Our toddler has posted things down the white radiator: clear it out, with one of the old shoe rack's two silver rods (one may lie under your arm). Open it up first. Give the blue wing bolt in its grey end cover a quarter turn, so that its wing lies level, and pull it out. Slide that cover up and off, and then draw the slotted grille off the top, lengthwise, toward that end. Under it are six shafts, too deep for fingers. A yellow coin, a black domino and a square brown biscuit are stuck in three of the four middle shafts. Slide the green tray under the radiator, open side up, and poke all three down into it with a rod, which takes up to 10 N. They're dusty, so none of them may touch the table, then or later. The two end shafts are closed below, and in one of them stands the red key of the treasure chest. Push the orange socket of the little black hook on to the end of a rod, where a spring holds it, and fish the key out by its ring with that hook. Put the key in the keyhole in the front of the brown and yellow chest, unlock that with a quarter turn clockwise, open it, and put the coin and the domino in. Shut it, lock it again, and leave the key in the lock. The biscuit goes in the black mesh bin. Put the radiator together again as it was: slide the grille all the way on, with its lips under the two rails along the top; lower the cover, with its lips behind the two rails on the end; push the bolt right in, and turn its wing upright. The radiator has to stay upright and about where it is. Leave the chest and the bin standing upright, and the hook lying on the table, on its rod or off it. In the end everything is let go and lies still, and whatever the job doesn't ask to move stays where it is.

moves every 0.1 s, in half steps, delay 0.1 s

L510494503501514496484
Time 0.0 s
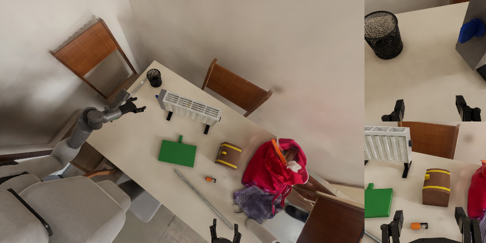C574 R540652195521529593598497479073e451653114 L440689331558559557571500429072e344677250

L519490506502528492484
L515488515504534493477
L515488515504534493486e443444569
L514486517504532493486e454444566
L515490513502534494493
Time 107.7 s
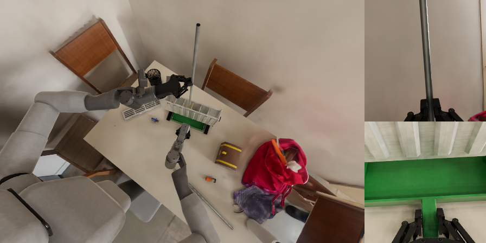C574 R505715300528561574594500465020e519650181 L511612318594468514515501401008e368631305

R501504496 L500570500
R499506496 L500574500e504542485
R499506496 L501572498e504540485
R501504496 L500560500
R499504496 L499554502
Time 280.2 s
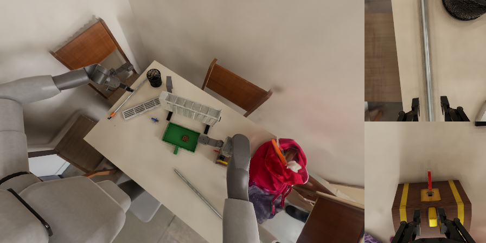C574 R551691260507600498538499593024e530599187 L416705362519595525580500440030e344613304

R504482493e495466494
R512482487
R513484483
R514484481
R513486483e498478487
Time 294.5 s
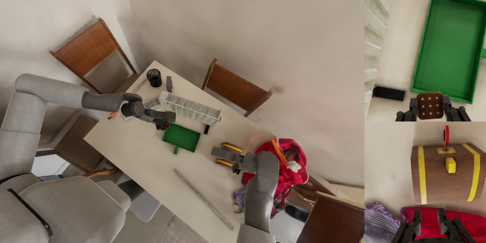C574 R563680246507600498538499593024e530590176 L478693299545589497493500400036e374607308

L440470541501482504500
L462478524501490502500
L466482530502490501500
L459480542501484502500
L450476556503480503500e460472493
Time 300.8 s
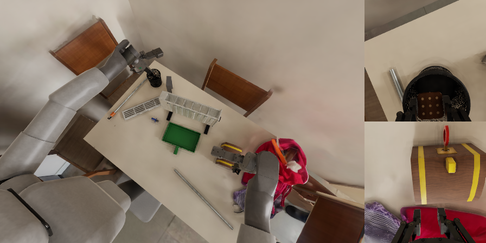C574 R563680246507600498538499593024e530590176 L454697384522594526559509420036e400616302

L501518502
L502518501e526532482
L500512500e523526486
L498506499e513514491
Le510510493
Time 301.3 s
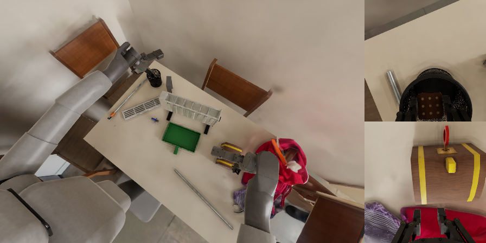C574 R563680246507600498538499593024e530590176 L455700384522594527560509420036e402620300

Le513512491
Le513512491
Le513514491
L499500502500500500514e513514491
L499500502500500500506e515514492
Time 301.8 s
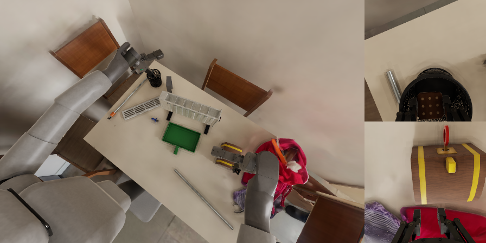C574 R563680246507600498538499593024e530590176 L455699385522594527559509420037e402620300

Le513512491
L500504500e510510493
hold
L501504498
L498504499
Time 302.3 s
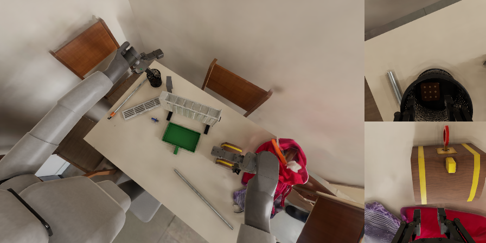C574 R563680246507600498538499593024e530590176 L455699385522594527560509420042e403621299

hold
hold
hold
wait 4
L499482498
L497464495
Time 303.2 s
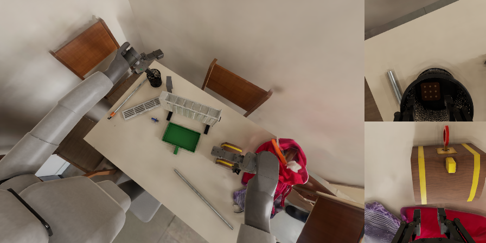C574 R563680246507600498538499593024e530590176 L454700385522594527559509420042e402620300

L497446495
L499444489
L498462464501506490508
L492476440506510481508
L493484438504510480506e372464519
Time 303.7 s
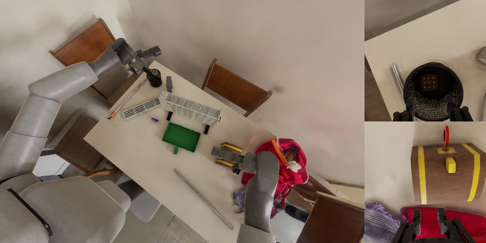C574 R563680246507600498538499593024e530590176 L452691381525593529559509419046e387608306

L499486431504510478512
L496492428509510477511
L490496426506510479507
L493502425507512477510
L492506427509512477509
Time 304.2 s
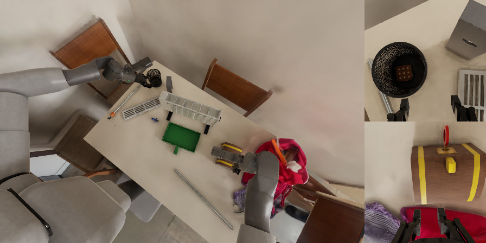C574 R563680246507600498538499593024e530590176 L451690365544584531553504415061e358604307

L488514426506510479506
L489530430506510481505
L487542436505508483500
L486548440503508484500
L489532459501506490500
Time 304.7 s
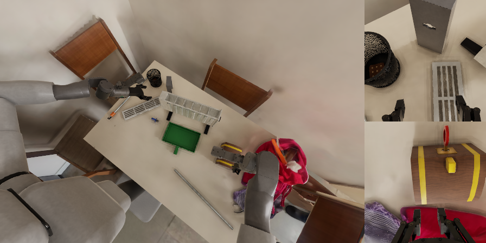C574 R563680246507600498538499593024e530590176 L449695349562572533545501411072e343608303

L490530470500502494500
L496526476502502494500
L493532475501502496500
L495524482501502496500
L496520484501502496500
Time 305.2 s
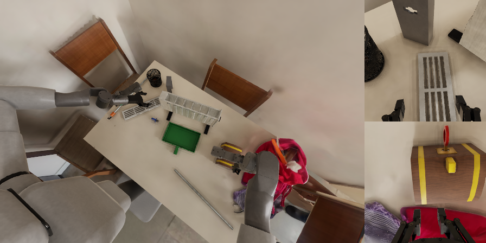C574 R563680246507600498538499593024e530590176 L448702342567567532543500410072e340612302

L498516487
L495514488501502498500
L496512491
L497512489499500496500
L499512489
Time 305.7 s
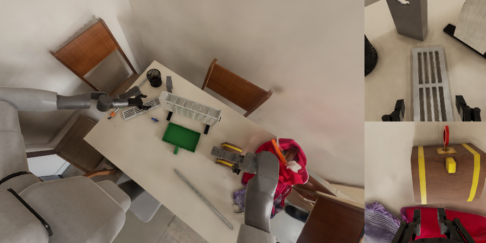C574 R563680246507600498538499593024e530590176 L447705340569565532541500409072e339614302

L496510493
L497504497
hold
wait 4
L500514500
L500526500502502501500
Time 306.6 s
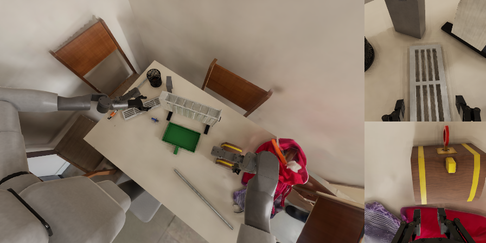C574 R563680246507600498538499593024e530590176 L447707339570564531542499409072e339614302

L500530500
L500524500
L500518500
L500516500
L500514500
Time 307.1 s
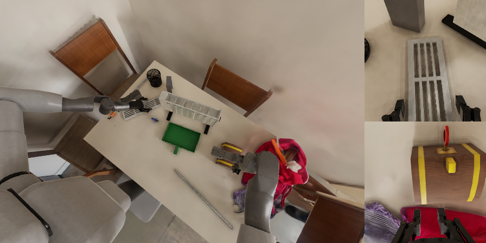C574 R563680246507600498538499593024e530590176 L447712339570564531541500409072e341616303

L500516500
L502516501
L502510501
L500504500500500500460
L500500500500500500460
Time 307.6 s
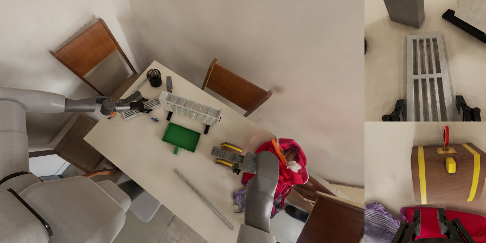C574 R563680246507600498538499593024e530590176 L447715339570564531541500409067e343618303

L500500500500500500460
L500500500500500500460
L500500500500500500460
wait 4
L499476502
L498452501
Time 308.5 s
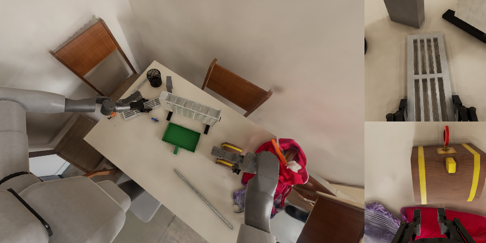C574 R563680246507600498538499593024e530590176 L447715338570564531541500409062e342617303

L489418518502514499490
L480400527505524497490
L466392544509526498490
L464394539507528498490
L462392545507526498490
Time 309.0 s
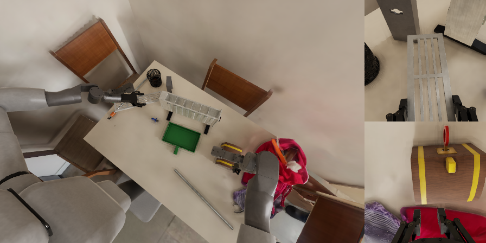C574 R563680246507600498538499593024e530590176 L441696341574564519523502403062e332610298

L462392545509526498490
L464390546509528496490
L464390546509528498490
L476392539509528498490
L490394528509532496490
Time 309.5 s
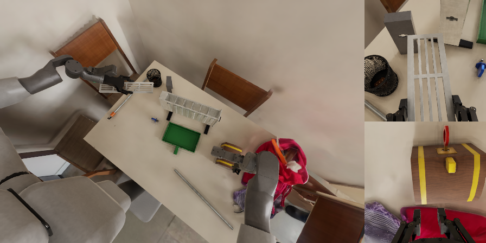C574 R563680246507600498538499593024e530590176 L431672349577564501496507400062e326606294

L524426503509532496490
L546456486509526498490
L545478475504520499490
L537488479502514499490
L535496481502510499490
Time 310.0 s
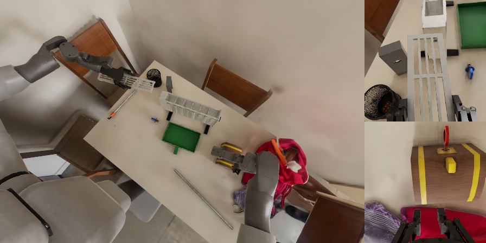C574 R563680246507600498538499593024e530590176 L437659347576563486473512404062e333602298

L531500480502508501490
L525498484502506501490
L522498488500506500490
L517500490
L515498492501504498490
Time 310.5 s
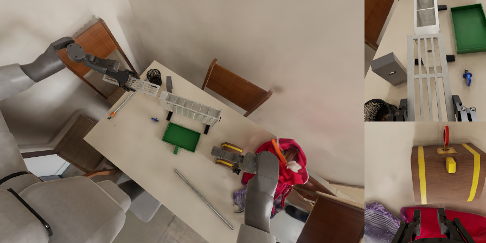C574 R563680246507600498538499593024e530590176 L443660343575564483467513406062e336601300

L515496492
L517496490502504499490
L515498490
L510498495
L505498497
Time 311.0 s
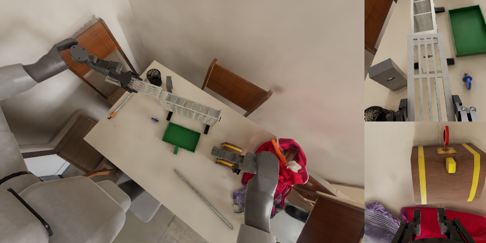C574 R563680246507600498538499593024e530590176 L446660341575563482465514407062e338601300

L504496499
L504496499
L504496499
L502496499
L502496499
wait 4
L501508502
L501518502
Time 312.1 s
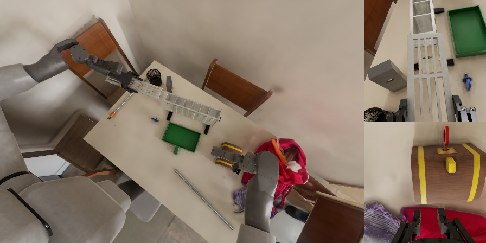C574 R563680246507600498538499593024e530590176 L447660341575563481465514407062e338601300

L502524501
L500524500
L499518502
L500514506
L502510509497500503490
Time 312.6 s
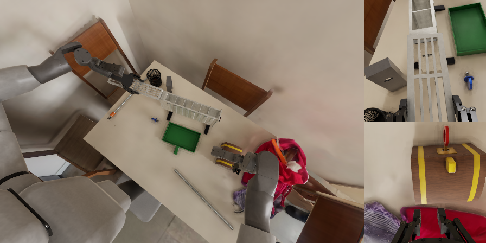C574 R563680246507600498538499593024e530590176 L447664341575563481465515407062e339601301

L502508509494500505490
L500508506490500505490
L499508504485500508490
L499510502485498508490
L501508502486498506490
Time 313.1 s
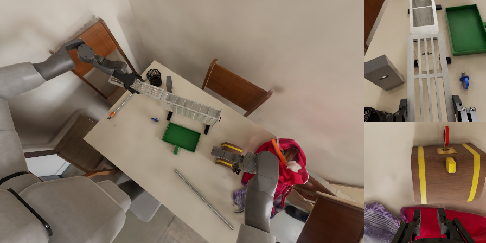C574 R563680246507600498538499593024e530590176 L448665342572565476464505407062e344601303

L504508501493500504490
L506508500
L512506495
L514504494
L516502494
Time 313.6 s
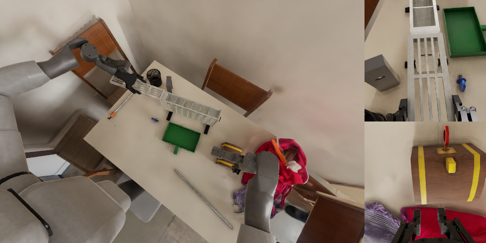C574 R563680246507600498538499593024e530590176 L449666342571565473464500407062e347601304

L514502494
L512502495
L512502495
L514502496
L512502495
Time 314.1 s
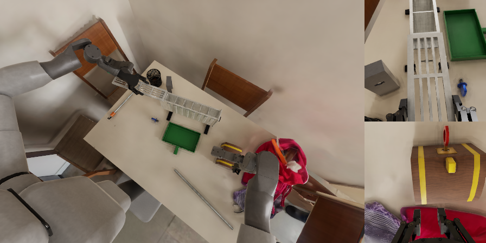C574 R563680246507600498538499593024e530590176 L453666340571565473464500407062e349601305

L505502497
hold
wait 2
L509502496
L519502493
L526500491
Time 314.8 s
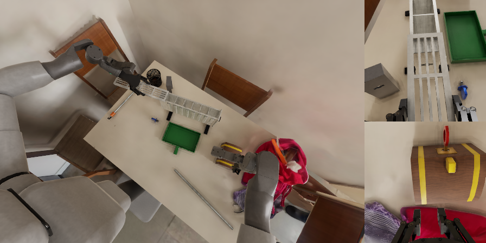C574 R563680246507600498538499593024e530590176 L455666340571565473465500406062e350601305

L526500491
L533500487
L542500485
L547500482
L547500482
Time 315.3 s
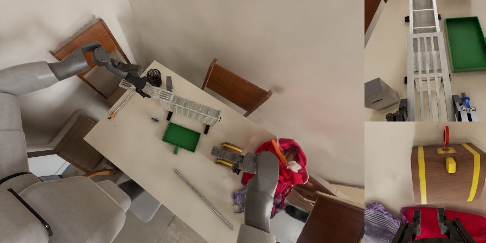C574 R563680246507600498538499593024e530590176 L463666336571565473465500406062e355601306

L547500482
L547500482
L544500484
L544502484
L544502484
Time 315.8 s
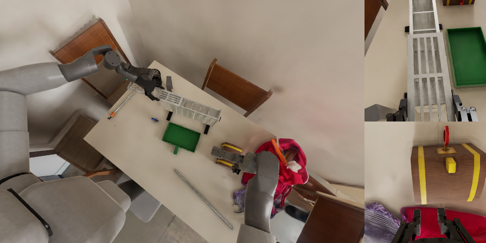C574 R563680246507600498538499593024e530590176 L475666332571565473465500406062e363601307

L544502484
L544502484
L546500484
L546500484
L546500484
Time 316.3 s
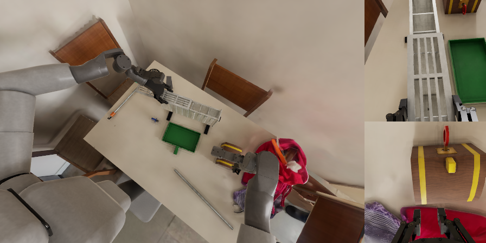C574 R563680246507600498538499593024e530590176 L486666328571565473465500407062e371601308

L544500484
L544500484
L546500484
L546500484
L546500484
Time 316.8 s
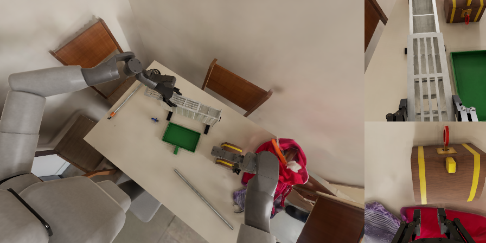C574 R563680246507600498538499593024e530590176 L497666323571565473464500407062e381602307

L546500484
L546500484
L544500484
L546500484
L546500484
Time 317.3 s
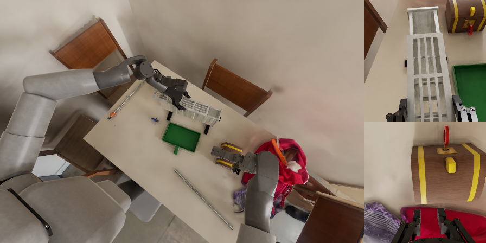C574 R563680246507600498538499593024e530590176 L509666319571565473464500407062e390603305

L527500491
L523500494
L525500493
L527500491
L518500497
